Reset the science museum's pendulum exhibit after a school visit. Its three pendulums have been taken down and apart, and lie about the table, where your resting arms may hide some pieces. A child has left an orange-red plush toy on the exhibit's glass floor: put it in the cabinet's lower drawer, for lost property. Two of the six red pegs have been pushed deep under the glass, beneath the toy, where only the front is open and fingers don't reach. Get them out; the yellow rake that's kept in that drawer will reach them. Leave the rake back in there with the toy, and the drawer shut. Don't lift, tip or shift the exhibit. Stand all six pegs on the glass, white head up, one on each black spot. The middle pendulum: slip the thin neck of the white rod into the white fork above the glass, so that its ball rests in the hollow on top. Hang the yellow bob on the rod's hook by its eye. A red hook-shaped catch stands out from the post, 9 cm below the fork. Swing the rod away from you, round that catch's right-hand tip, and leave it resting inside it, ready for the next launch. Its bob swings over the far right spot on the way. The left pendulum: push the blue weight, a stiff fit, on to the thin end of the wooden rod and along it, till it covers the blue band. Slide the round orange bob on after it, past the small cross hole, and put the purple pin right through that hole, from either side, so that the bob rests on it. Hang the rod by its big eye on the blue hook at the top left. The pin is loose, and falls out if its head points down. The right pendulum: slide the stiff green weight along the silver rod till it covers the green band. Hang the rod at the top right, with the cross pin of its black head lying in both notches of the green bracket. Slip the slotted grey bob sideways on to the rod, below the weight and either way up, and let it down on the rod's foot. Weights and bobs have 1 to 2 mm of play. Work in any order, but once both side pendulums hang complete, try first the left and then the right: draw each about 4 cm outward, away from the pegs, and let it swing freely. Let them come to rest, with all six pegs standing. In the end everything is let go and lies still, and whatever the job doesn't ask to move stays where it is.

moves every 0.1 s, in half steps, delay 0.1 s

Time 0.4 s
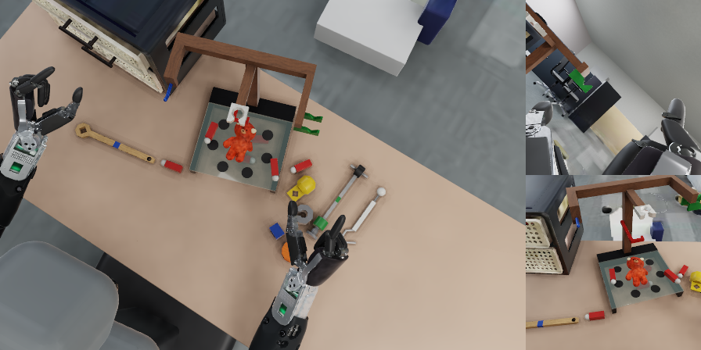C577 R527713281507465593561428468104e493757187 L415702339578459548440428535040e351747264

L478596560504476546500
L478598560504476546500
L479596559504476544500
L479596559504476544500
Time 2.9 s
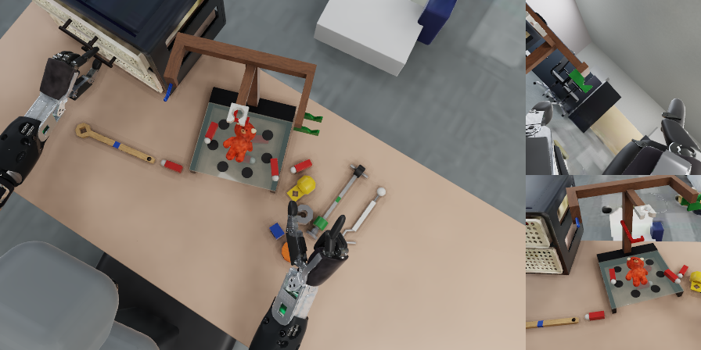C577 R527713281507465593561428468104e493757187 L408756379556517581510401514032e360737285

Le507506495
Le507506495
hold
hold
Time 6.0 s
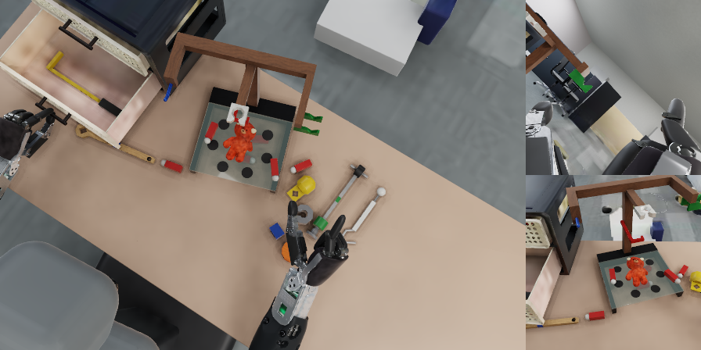C577 R527713281507465593561428468104e493757187 L385756345556517581509401514005e336742250

L494500502
L494500502
L496500502
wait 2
L498500501500500500531
L498500501502500499531
L500500500502500499517
L504498500500502500505
L504498500
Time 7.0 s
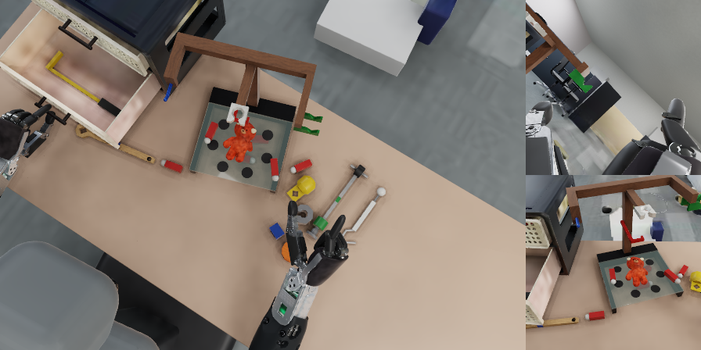C577 R527713281507465593561428468104e493757187 L384757345556517581509401514024e335742250

L504498498
hold
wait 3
R489512511492498486468
R480524524485496474468
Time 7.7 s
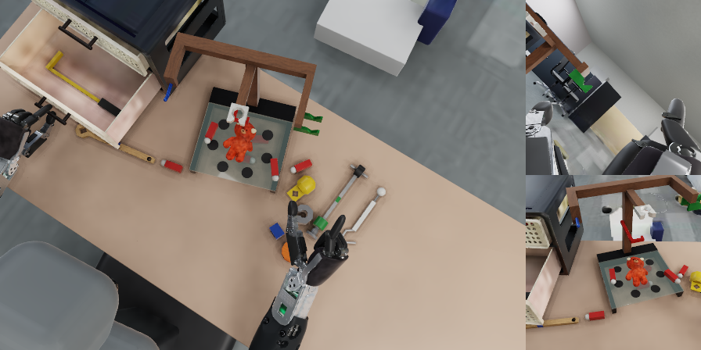C577 R526713281507465594560426468095e494757187 L384757345556516581509401514024e335742250

R472530532481494465490
R469532535478494459500
R469534535475492456500
R469534535474492455500
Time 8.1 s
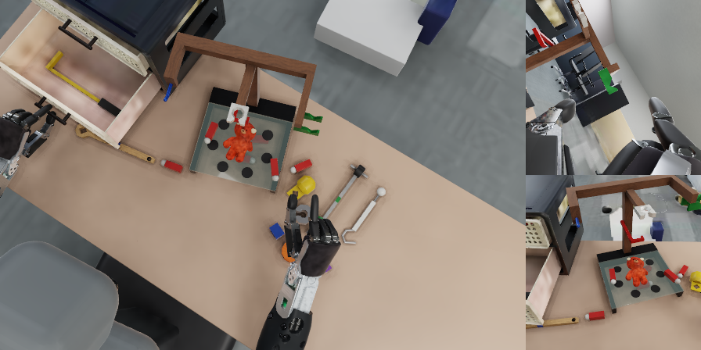C577 R521720288495480598538409483072e500754187 L384756345556516581509401514024e335742250

R471532534474492455500
R471532534474492455500
R471530534476492454500
R470530532476492454500
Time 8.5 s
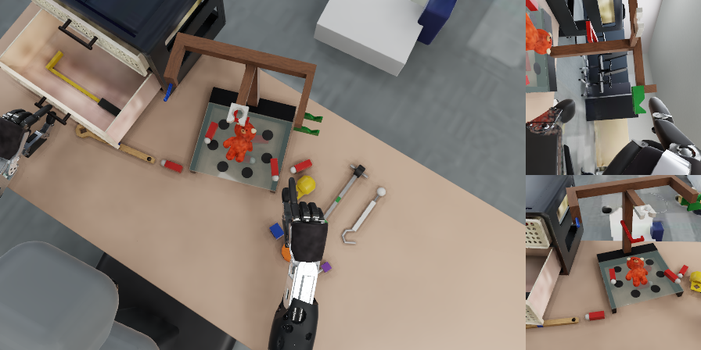C577 R514727295487502599505400503072e508750189 L384757345556516581509401514024e335742250

R472530532474494455500
R472528532474494455500
R474528531476492454500
R474528531476492454500
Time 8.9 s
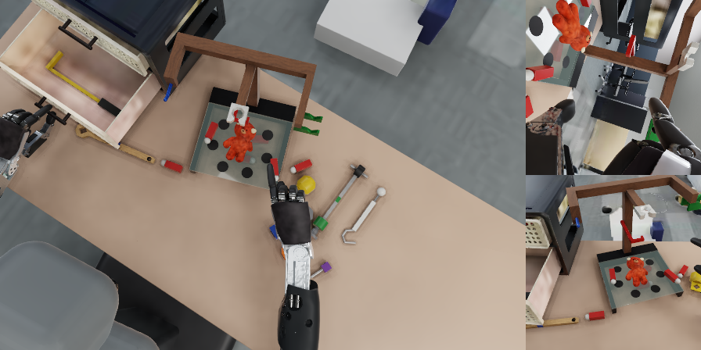C577 R508734302487526596471407521072e515745194 L384757345556516581509401514024e335742250

R472528532474492455500
R472526532474492455500
R472528532476492454500
R470528532476492454500
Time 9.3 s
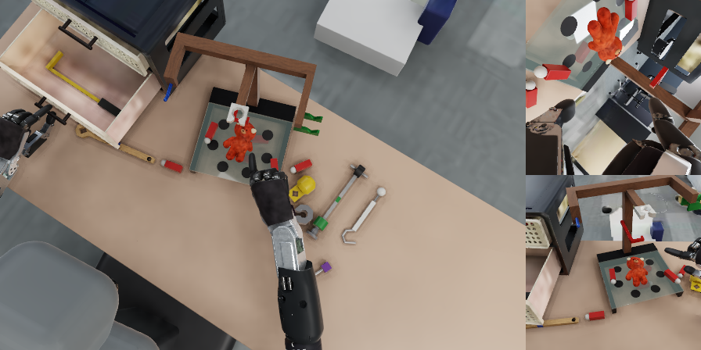C577 R503740308494547588441428535072e520740203 L384757345556516581509401514024e335742250

R471530534475492452500
R469528535476492454500
R466532536474494455500
R465532539476494454500
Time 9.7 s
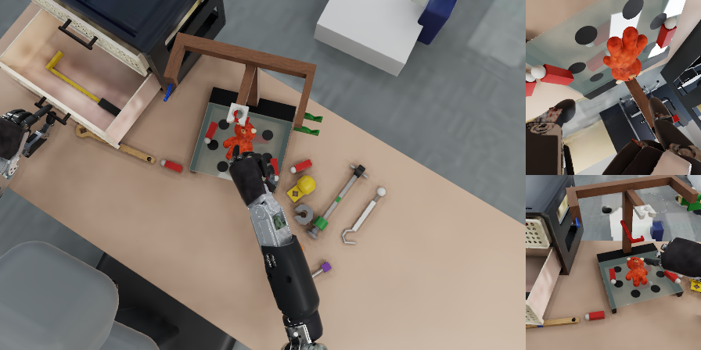C577 R497747315510563577419460542072e521736215 L384757345556516581509401514024e335742250

R469528535479492461500
R473524529483494470500
R478522525486496473500
R477520523487496475500
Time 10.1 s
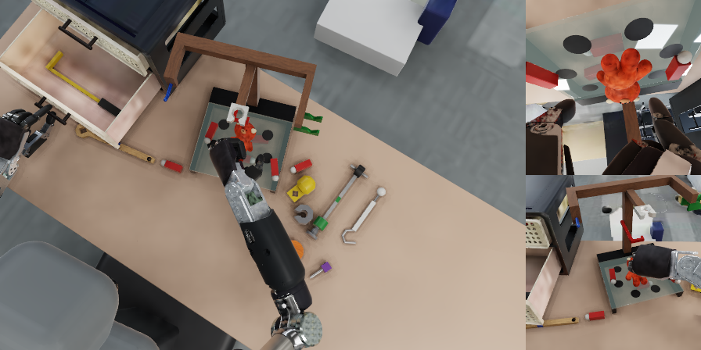C577 R491753321524569568410490543072e518733228 L384757345556516581509401514024e335742250

R488510514492498486500
R495502504
hold
hold
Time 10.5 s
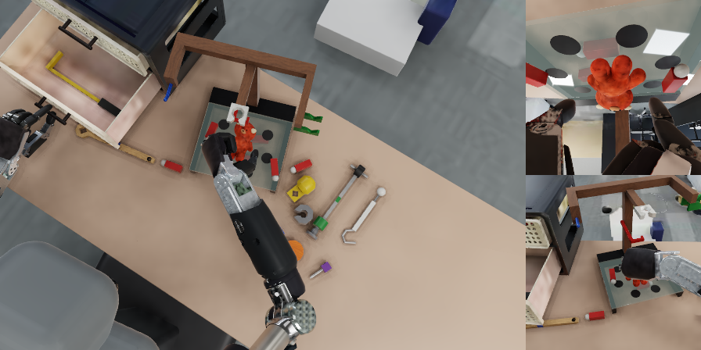C577 R489755324529570565409499542072e515732232 L384757345556516581509401514024e335742250

hold
R504514509
R508528518
R509534520
R509536520
R506526515
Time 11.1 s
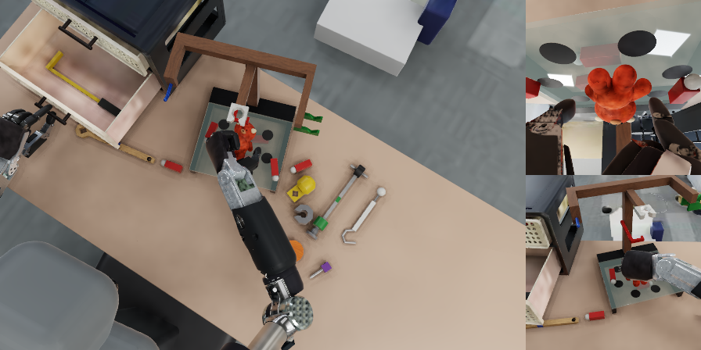C577 R491761327529570565409500542072e514732234 L384757345556516581509401514024e335742250

R502516510
R501508506
hold
hold
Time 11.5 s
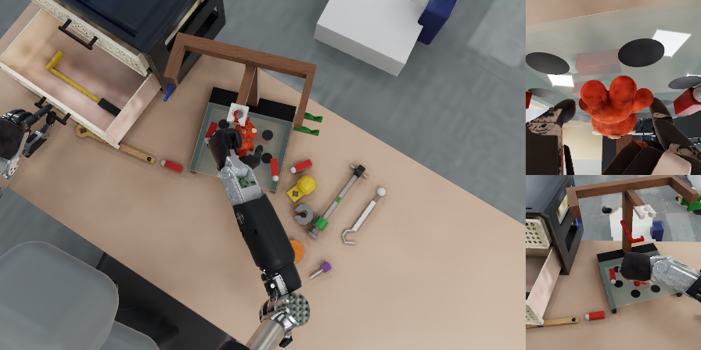C577 R491764329530570565409500542072e512732235 L384757345556516581509401514024e335742250

hold
R500502500500500500460
R500502500500500500460
R502500499500500500460
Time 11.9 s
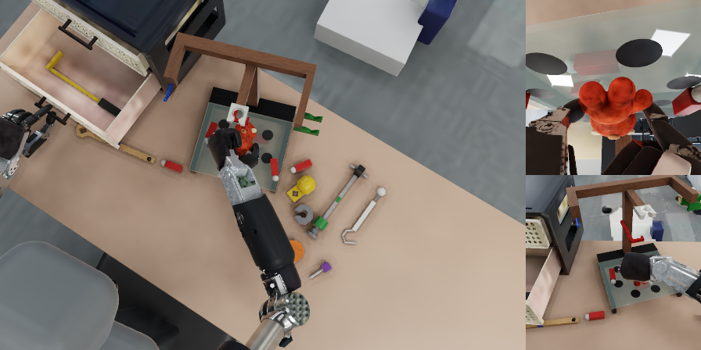C577 R491764329529570565409499541055e512732235 L384757345556516581509401514024e335742250

R502500499500500500460
R500500500500500500460
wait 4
R500482500
R500466500
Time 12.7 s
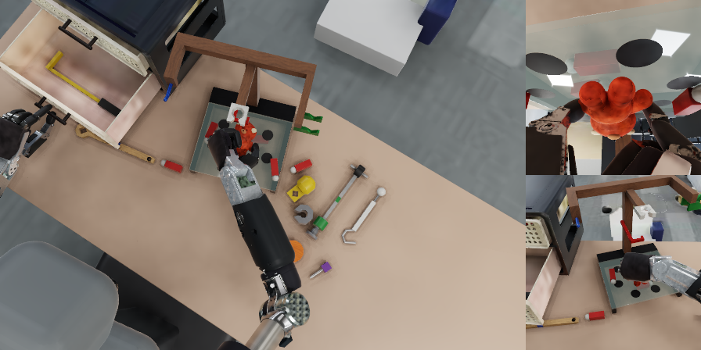C577 R491764329529570565409500542055e513732235 L384757345556516581509401514025e335742250

R478460475500486504490
R457466446498474510490
R441488423497464512490
R432500412497458514490
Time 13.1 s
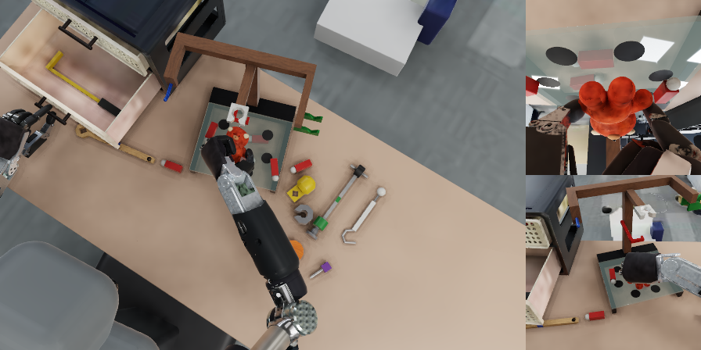C577 R485758321518572567404497529055e516732230 L384757345556516581509401514025e335742250

R429510404496456511490
R430512404497456508490
R437518403504456498490
R443524403509456492490e532478458
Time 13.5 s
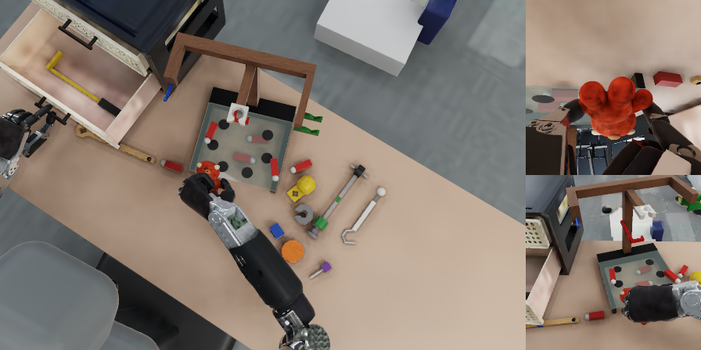C577 R471760301492574567400491498055e522733219 L384757345556516581509401514025e335742250

R457532420509466492490e526478469
R470536439511474489490
R481536467506486493490
R493532488
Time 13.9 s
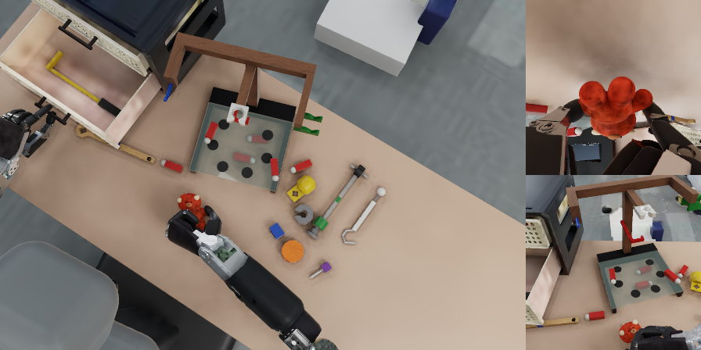C577 R463767287482570569403500475055e526730213 L384757345556516581509401514025e335742250

R497524499
R497518499
R496508502
hold
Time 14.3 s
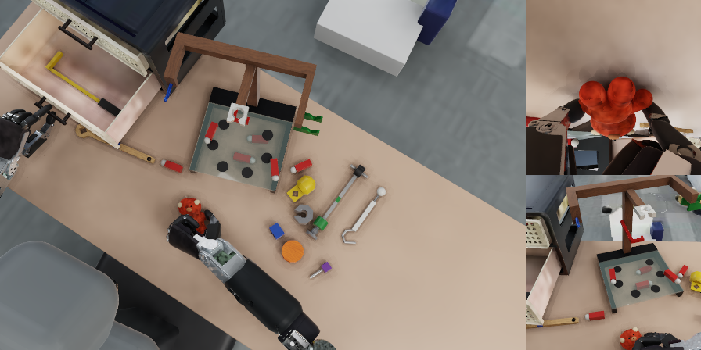C577 R463772286482570569403500474055e526731212 L384757345556516581509401514025e335742250

hold
hold
hold
R497498499500500500523
R497496499500500500523
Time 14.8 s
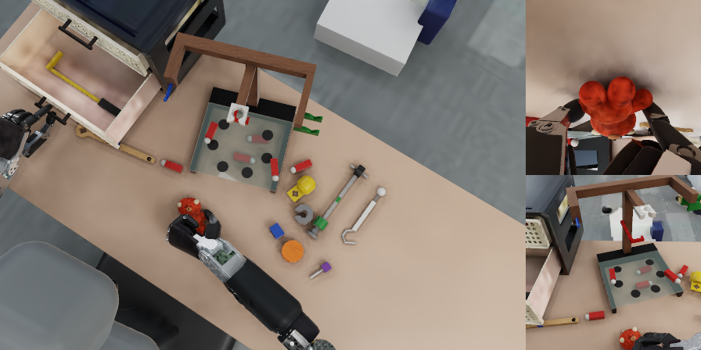C577 R463772286482570569403500474055e526731212 L384757345556516581509401514025e335742250

R498496501501498502518
R498494501499498503505
R500496500
R501496502
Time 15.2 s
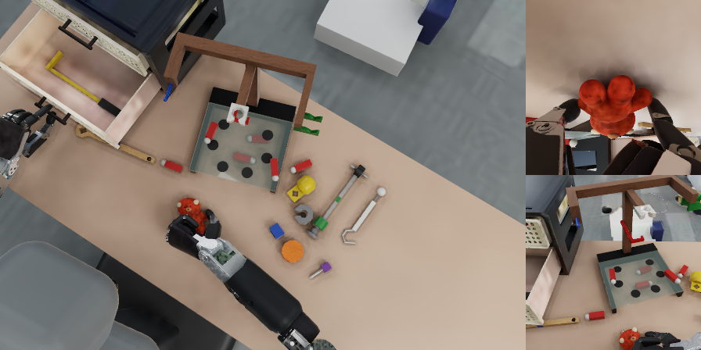C577 R463772286480570568404499473067e526731212 L384757345556516581509401514025e335742250

R501496502
R501496502
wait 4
R501484493 L493498490500500500540
R503470486 L485496480500500500540
R512448477500504504500 L482492462496500502518
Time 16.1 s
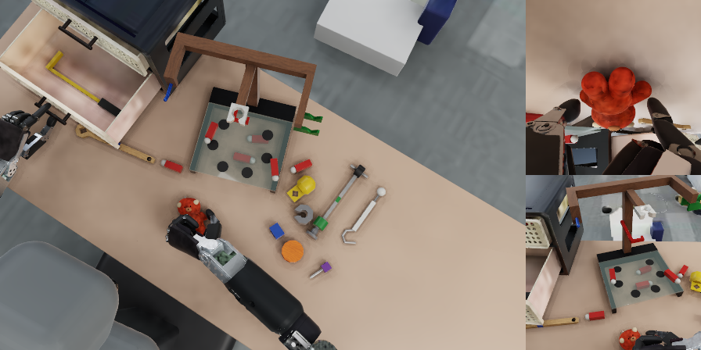C577 R463769285480570569404499474067e527730211 L384756343557517581509401514052e334741248

R522434469500506511500 L482488447493502505505
R539444475498514527500 L518494440479508511500
R553462482498522542500 L555498441468512516500
R556476485497526545500 L575494442463514516500
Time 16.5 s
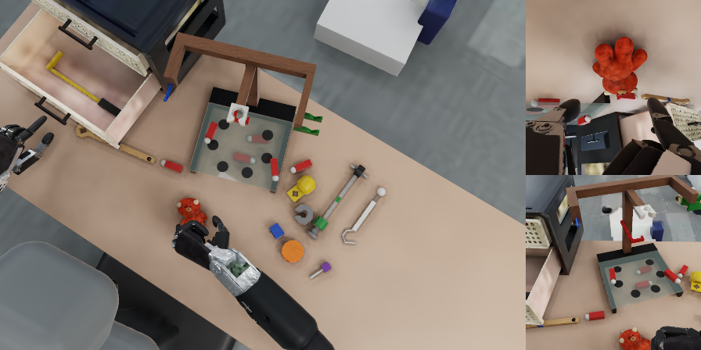C577 R469757280475567570403484481067e531724202 L385755333558529576516404525061e330738241

R555482485496524545500 L576496444461514517500
R554484488496524545500 L577496445464516518500
R554488490496526545500 L579496446464518518500
R552488489496526545500 L583496449463518516500
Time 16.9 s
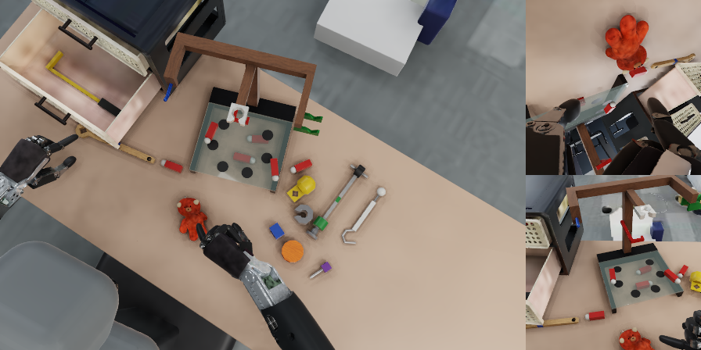C577 R480752278466558574413450499067e533720189 L401756321559557557532419549061e328737243

R550486490496524545500 L582498454463518516500
R550486490497524545500 L584500457463520516500
R549488488497526545500 L587500459466520517500
R549488488496526545500 L588502462466520517500
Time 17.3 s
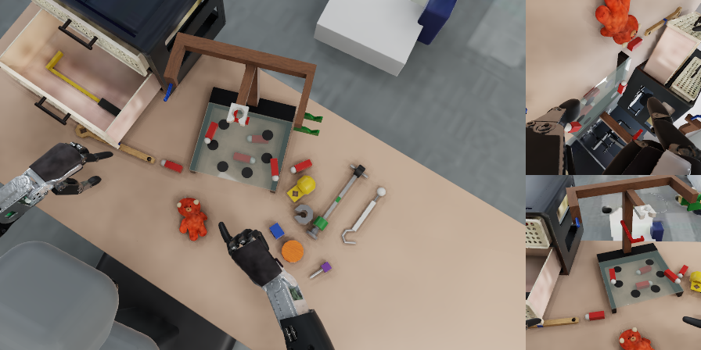C577 R490748276462546580437424514067e532717180 L418756311556578530549440564061e334739254

R549486488496524545500 L587506465465522515500
R550486490496524545500 L589508469465522515500
R550486490496526545500e484508468 L590508470465522515500
R549486488497524545500e481510467 L588508471465524515500e576486585
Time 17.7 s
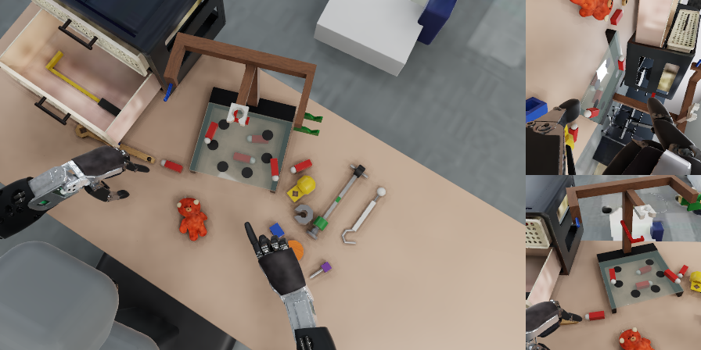C577 R500744274463535586470408525067e530716173 L436758303547588499565466568061e347742269

R549486488498524546500 L586510472465524515500e577474582
R552484489496524545500 L573510482472520516500
R550484490497524545500 L566508481475516513500
R542486491498520536500 L548506486482512508500
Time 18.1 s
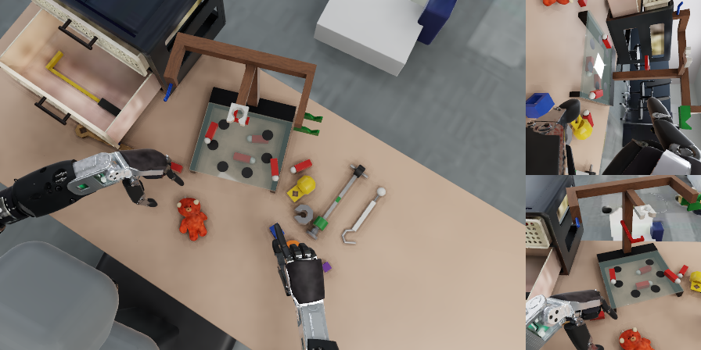C577 R511740272468525591508405529067e527717168 L452760297535589471578489562061e363740282

R535490490499516529500 L535504490487508506500e530474535
R529490492499512524500e485512485 L523504492491506504500e517468539
R525492493498510520500e486512487 L515502500496504506500
R514496496498506512500 L508502499
